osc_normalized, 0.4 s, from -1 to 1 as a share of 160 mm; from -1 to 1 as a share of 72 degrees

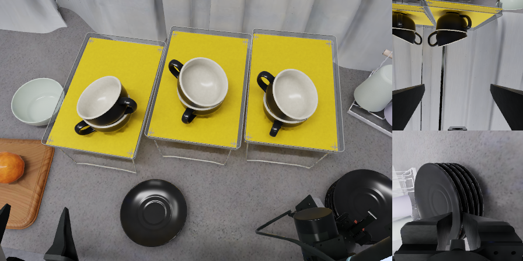R 246 -317 73, 45 -60 -66, -41 52 -75, 15. L 241 234 289, 99 -10 -13, 9 99 -7, 90. Camera 149 -9 752, 43 1 -90, -2 -100 -2

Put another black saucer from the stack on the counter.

[-0.006, -0.002, 0.002, -0.001, 0.001, 0.004, 1.00, 0.000, 0.000, 0.000, 0.000, 0.000, 0.000, -1.00]
